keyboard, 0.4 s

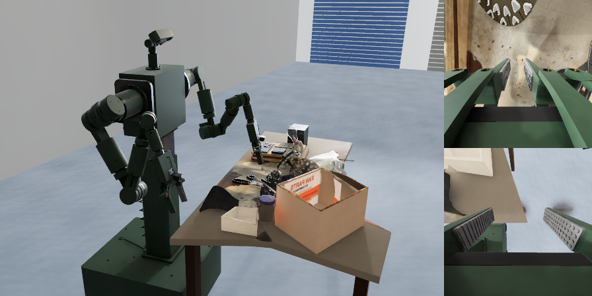R -160 738 1374, 31 94 -13, -35 -1 -94, 85. L 202 801 2006, 25 97 -5, -20 0 -98, 26. Camera 859, 0 34 94, 100 0 0

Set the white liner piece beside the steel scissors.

L> d1 f3 w1 z7
